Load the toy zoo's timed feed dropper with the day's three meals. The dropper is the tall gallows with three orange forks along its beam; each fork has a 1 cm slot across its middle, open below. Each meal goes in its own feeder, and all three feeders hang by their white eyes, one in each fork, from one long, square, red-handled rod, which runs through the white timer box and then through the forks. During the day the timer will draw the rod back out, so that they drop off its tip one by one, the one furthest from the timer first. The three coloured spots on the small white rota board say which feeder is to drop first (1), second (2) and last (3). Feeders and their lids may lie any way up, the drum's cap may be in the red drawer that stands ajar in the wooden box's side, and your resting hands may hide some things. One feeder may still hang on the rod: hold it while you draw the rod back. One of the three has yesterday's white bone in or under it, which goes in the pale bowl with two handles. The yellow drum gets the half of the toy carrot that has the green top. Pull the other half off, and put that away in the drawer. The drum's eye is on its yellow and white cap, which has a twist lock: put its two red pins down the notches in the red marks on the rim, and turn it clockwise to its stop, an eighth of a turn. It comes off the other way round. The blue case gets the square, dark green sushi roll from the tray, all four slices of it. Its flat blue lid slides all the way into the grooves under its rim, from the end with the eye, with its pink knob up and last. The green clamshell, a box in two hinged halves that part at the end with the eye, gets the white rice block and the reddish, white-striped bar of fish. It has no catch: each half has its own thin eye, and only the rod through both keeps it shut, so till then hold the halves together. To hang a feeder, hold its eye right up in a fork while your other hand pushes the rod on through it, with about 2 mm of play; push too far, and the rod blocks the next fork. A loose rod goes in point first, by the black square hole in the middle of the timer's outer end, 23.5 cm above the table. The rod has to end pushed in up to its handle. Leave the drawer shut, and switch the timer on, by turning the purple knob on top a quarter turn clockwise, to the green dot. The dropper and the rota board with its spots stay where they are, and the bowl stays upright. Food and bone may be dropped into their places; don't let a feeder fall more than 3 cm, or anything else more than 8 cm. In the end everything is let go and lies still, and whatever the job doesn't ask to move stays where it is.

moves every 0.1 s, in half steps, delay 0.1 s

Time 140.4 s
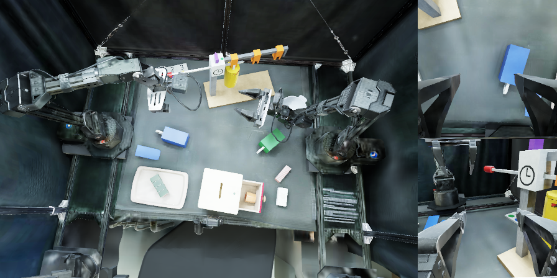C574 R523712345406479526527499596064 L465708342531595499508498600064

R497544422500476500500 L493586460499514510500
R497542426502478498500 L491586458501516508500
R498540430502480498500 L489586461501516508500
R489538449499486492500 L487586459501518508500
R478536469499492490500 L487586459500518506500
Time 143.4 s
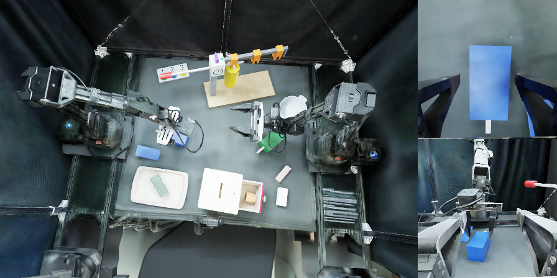C574 R517709328406466507508497600064 L467746323527596494531498595064

R504546498497500484500 L488508499
R504548496497500484500 L488508499
R500500500500500500500 L500500500500500500500
hold
R502510498
R502532498497500490500
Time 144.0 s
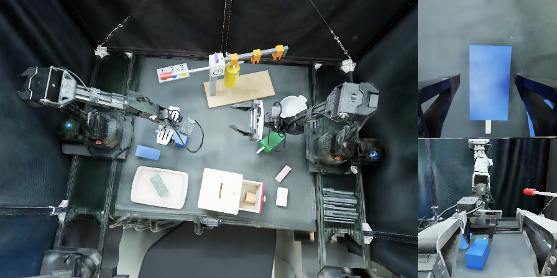C574 R516705328408462507509497600064 L467746323527596494531498595064

R502536498497500488500 L496504500
R502536498497500488500 L490508499500502502500
R502538498497500486500 L486510499
R502538496497500486500 L486510499
R502538496497500488500 L486510497
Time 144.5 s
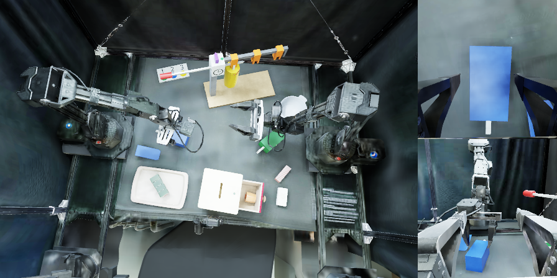C574 R516705329408461507509497600064 L467746323528596494531497595064

R502540496497498488500 L488506499
R502540494497498488500 L488508497
R502542496497498486500 L488508497
R502542498497500486500 L490506497
R502542498497500486500 L488506499
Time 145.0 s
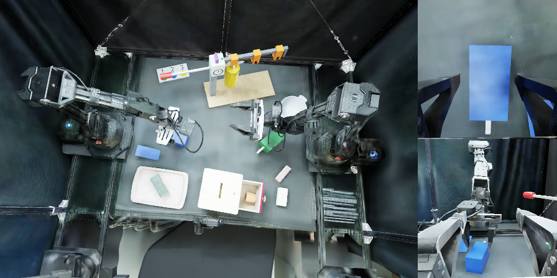C574 R516704329408461507509497600064 L467746323528596494531497595064

R502542498497500486500 L488508499
R502542498497500486500 L488508499
R502542498497500486500 L490506499
R502542498497500486500 L488508499
R502542498497500486500 L488506499
R502538498497500486500 L488508499
R504528498499500490500 L490506499
R502518498 L488508499
R504514498 L488508499
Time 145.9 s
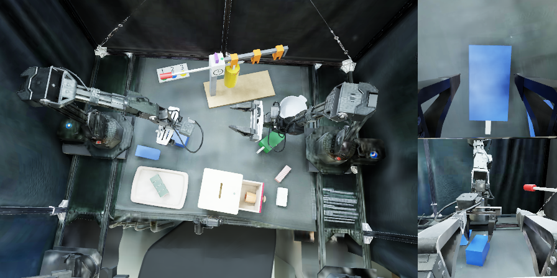C574 R516707329407465507509497600064 L467746323528596494531497595064

R504512498 L488506499
R502512498 L488508499
R502512498 L488508499
R502512498 L488506499
R502510498 L490506499
R502510498 L488508499
R502510498 L488508499
R502510498 L488506499
R502510498 L488508499
R504508498 L488508499
R502506498 L490506499
L490506499
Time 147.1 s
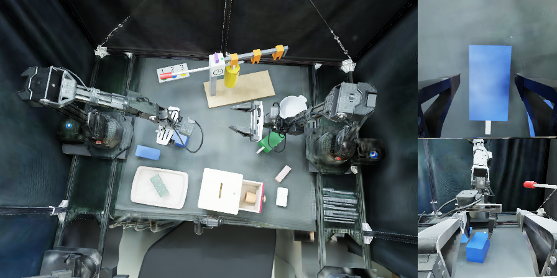C574 R517709328406466507509498600064 L467746323528596494531497595064

R502514498500500496500 L488506499
R504536496497500488500 L488508499
R506544494499500486500 L488508499
R504530496499500490500 L490506499
R502514496 L490506499
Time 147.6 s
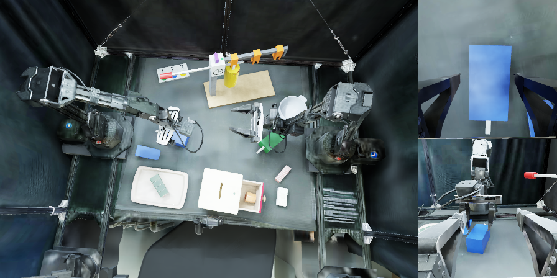C574 R517714328405471508509498600064 L467746323528596494531497595064

R500506496 L488508499
R500504496 L488508499
R500502496 L488506499
L490506499
R500502496 L488508499
R500502496 L488506499
R500502496 L490506499
R500502496 L488508499
R500502496 L488508499
L490506499
L490506499
L490506499
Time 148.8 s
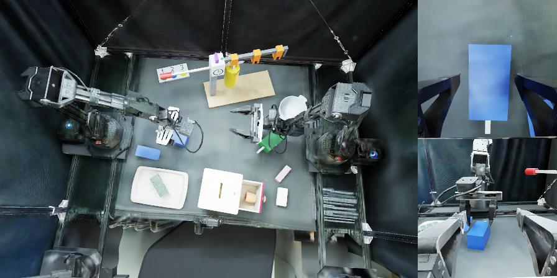C574 R517715328404473508509498600064 L467746323527596494531497595064

L492504499
L492504499
L492504499
L492504499
L492504499
L494504498
L496502498
L496502498
L496502498
L496502498
L496502498
L496502498
hold
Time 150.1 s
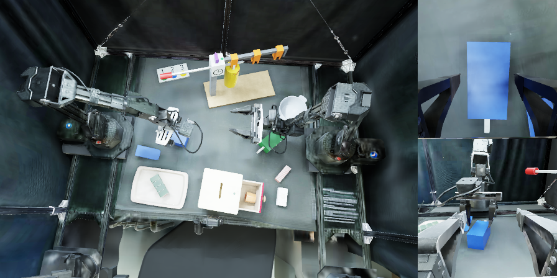C574 R517715328404473508509498600064 L466747323527596494531498595064

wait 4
L502510500
L506522500
L508528497500500502500
L506528498
L504524498
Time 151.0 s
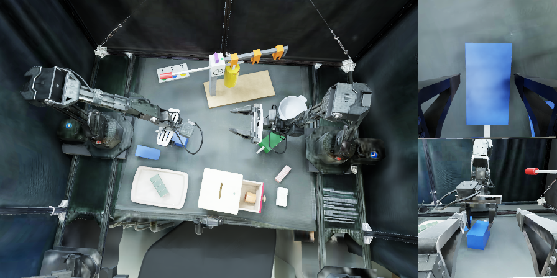C574 R517715328404473508509498600064 L467750323526596494532498595064

L504516498
L504516498
L502518498
L502520498
L502520498
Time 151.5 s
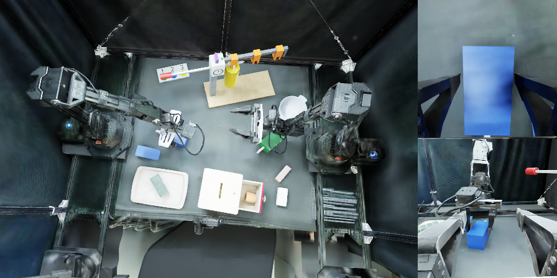C574 R517715328404473508509498600064 L468753323526596494532498595064

L502514498
L502508500
L500506500
L500504500
hold
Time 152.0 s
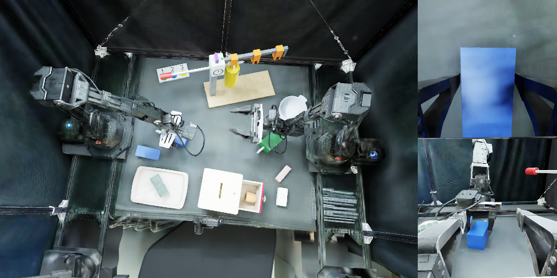C574 R517715328404473508509498600064 L468755322526596494532498595064

hold
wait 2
L500502500500500500460
L500502500500500500460
L500502500500500500460
L500500500500500500460
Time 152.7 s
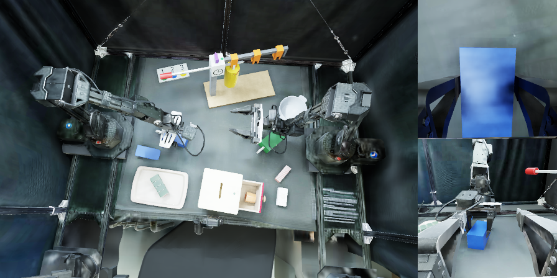C574 R517715328404473508509498600064 L468755322526596494532498595054

L500500500500500500460
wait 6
L500482500
L500462500
L502444500
L510434499
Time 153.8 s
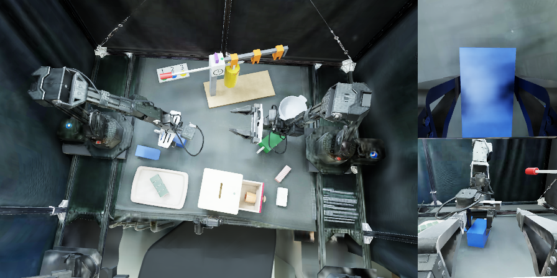C574 R517715328404473508509498600064 L466753322524597494532498595054

L516434499499498490490
L520434499501498486490
L536436498500494472490
L548442497499492460490
L554448499499490454490
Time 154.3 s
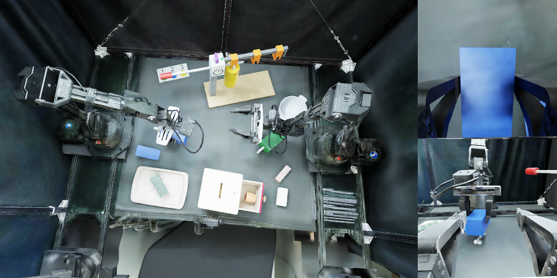C574 R517715328404473508509498600064 L470741322533594494530495595054

L550454499499492454490
L546456499497492454490
L544456499497492454490
L542456501495490454490
L540456503495492454490
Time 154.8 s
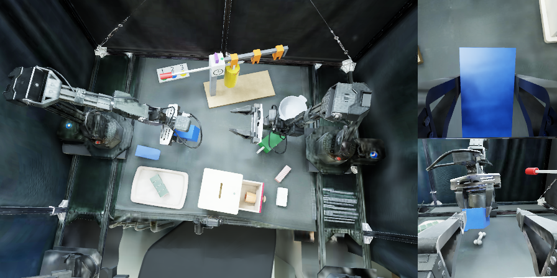C574 R517715328404473508509498600064 L479732322563578496520488597054

L540454503495494452490
L536456506493494454490
L535454508493494452490
L533454510493494452490
L533458514491492454490
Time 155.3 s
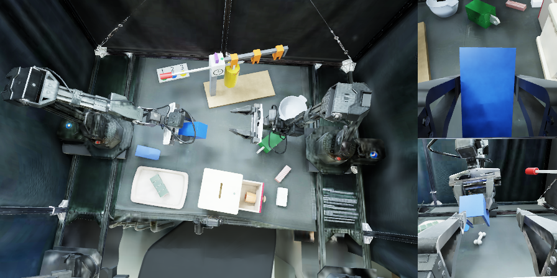C574 R517715328404473508509498600064 L487723322585552496513487598054

L531460516491494454490
L529462516491496454490
L525462518491496454490
L525462518489498457490
L523460519489498457490
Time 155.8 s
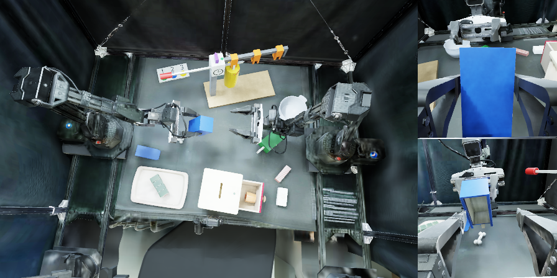C574 R517715328404473508509498600064 L493715324598520496506491599054

L523460521489500455490
L521460521489500455490
L520456525489500455490
L522452525489500455490
L523458521492500466490
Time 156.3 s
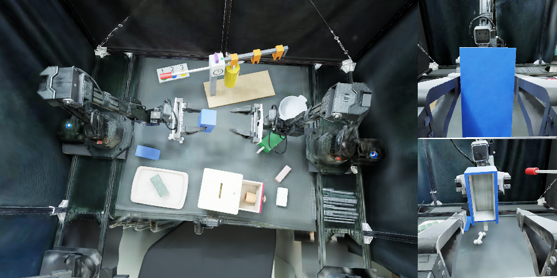C574 R517715328404473508509498600064 L497708327599487495505497600054

L521470515495498480490
L519478509497498490490
L518482507497500492490
L518482505499500492490
L518482505500500494490
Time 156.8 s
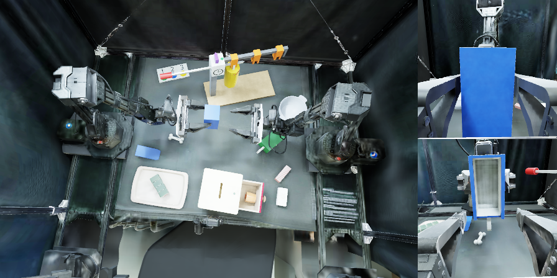C574 R517715328404473508509498600064 L501704329597476495505499600054

L512486505
L506490506
L504490506
L504490506
L502492506
L502490506
L502492506
L502492506
L502492506
L502492506
L502492506
L502492506
L502492506
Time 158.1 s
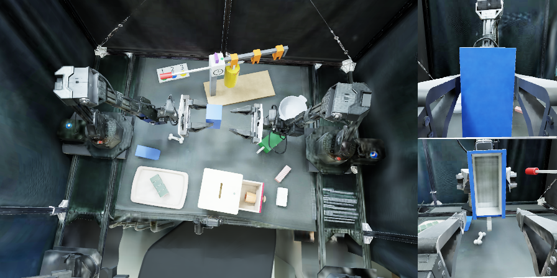C574 R517715328404473508509498600064 L503703329597475495505499600054

L500494504
L500496502
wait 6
R486496501
R472494502 L500500500
R460488505
